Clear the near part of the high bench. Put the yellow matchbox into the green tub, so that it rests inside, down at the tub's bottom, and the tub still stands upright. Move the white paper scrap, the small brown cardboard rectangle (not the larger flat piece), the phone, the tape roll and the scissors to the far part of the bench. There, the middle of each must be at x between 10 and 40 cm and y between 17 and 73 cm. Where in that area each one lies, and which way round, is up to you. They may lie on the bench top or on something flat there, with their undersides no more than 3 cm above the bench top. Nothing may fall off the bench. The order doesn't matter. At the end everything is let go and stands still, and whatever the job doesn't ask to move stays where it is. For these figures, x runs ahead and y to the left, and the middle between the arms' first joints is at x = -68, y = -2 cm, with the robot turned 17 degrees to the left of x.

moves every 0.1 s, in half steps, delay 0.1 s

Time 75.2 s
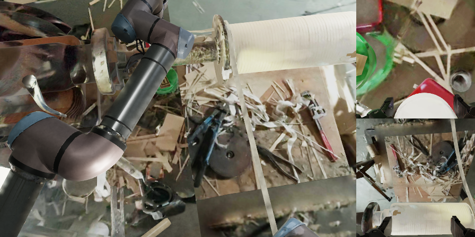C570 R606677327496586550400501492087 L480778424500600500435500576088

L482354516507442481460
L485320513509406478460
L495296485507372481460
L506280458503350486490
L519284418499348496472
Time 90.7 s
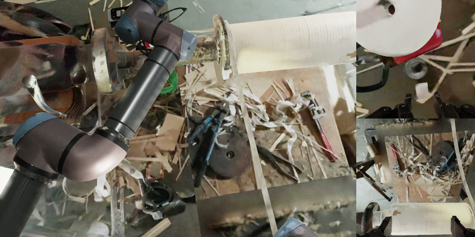C570 R606677327496586550400501492087 L454775435458590515460496408035

L510402519496536472540
L524404520504524466540
L539408517508516465540
L538432511506508473537
L530454505504506482523
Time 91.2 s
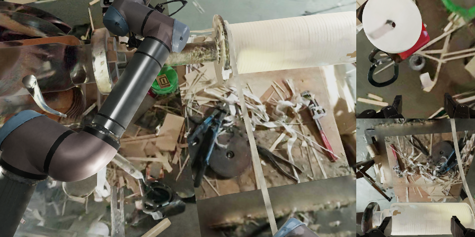C570 R606677327496586550400501492087 L459761437474595520446503416076

L516474504502502490512
L508486502501502494511
L501492502
L500494502
hold
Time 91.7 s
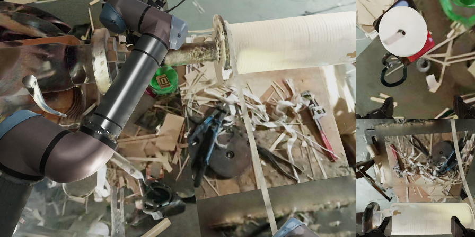C570 R606677327496586550400501492087 L461758437479595521445506417088

hold
hold
hold
hold
hold
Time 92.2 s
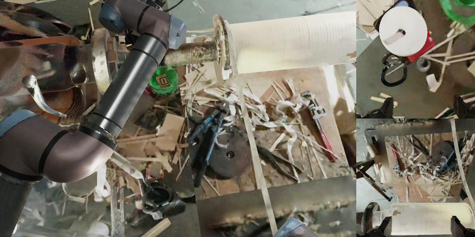C570 R606677327496586550400501492087 L461758437479596521445507417088

hold
hold
hold
hold
hold
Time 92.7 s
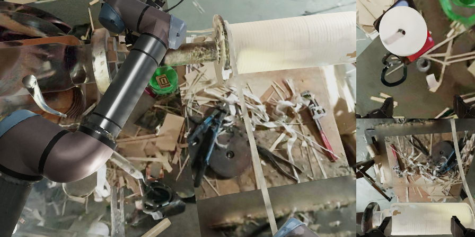C570 R606677327496586550400501492087 L460758437479595521445506417088

hold
hold
hold
hold
hold
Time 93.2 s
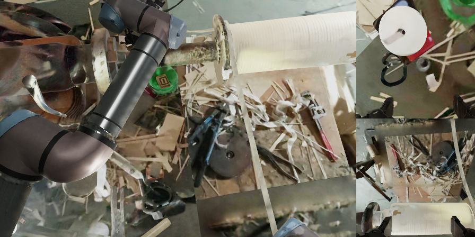C570 R606677327496586550400501492087 L460757437479595521445506417088

done
